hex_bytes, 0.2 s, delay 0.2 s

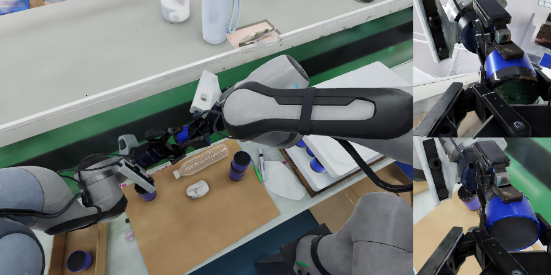R -54 556 329, -68 74 -1, 16 16 97, 60. L -61 559 330, 87 -43 24, 48 85 -22, 60. Camera 852, 0 87 50, 100 0 0

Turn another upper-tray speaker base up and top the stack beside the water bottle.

8037FF7FD7FF8067F70008017FD7FD800800800C7A
